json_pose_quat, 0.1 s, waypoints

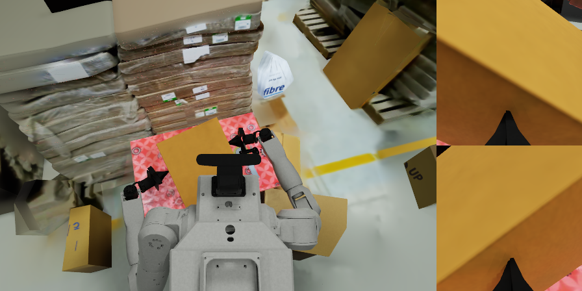R 542 -27 288, -5 96 -27, 100 5 -1, 0. L 367 309 289, 63 -73 -26, -76 -65 1, 0. Camera -151 18 1452, 50 1 -86, -1 -100 -2
{"right": {"position": [0.542, -0.027, 0.288], "rotation": [0.442, -0.549, -0.575, -0.415], "gripper": 0.000}, "left": {"position": [0.367, 0.309, 0.289], "rotation": [0.256, 0.723, -0.327, 0.551], "gripper": 0.000}}

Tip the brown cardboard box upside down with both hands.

{"right": {"position": [0.578, 0.009, 0.274], "rotation": [0.449, -0.541, -0.577, -0.416]}, "left": {"position": [0.412, 0.326, 0.274], "rotation": [0.267, 0.713, -0.342, 0.550]}}
